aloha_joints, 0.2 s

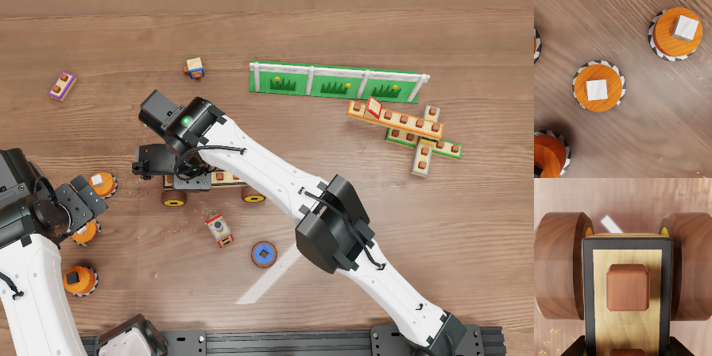R joints 51 149 143 -76 -11 -40, 316 186 67, -2 23 -97, 100 4 -1, 31. L joints 28 66 56 -60 -1 -12, 218 369 164, 31 18 -93, 63 -77 7, 93. Camera 20 38 903, 33 -1 -94, -2 -100 0
[0.484, 1.145, 0.974, -1.044, -0.025, -0.207, 1.00, 0.890, 2.595, 2.495, -1.335, -0.192, -0.704, 0.33]

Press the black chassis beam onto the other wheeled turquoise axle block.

[0.484, 1.145, 0.974, -1.044, -0.025, -0.207, 1.00, 0.891, 2.573, 2.464, -1.314, -0.192, -0.702, 0.00]
